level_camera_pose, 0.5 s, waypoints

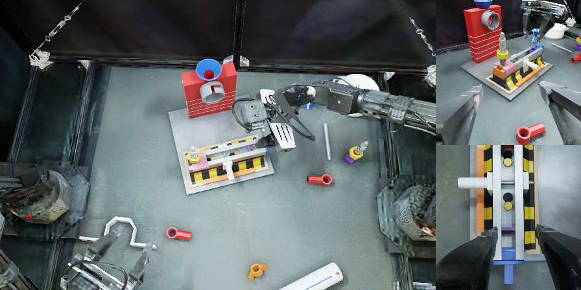R 82 831 334, -55 83 -14, -27 -1 96, 38. L -170 759 87, 51 7 86, 86 -4 -51, 58. Camera 943, 0 93 36, 100 0 0
R520708333445583486473499596038 L458690272551507586586496449058

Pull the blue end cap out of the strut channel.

R539710336440578484475500597037 L458690272551507586586496449059
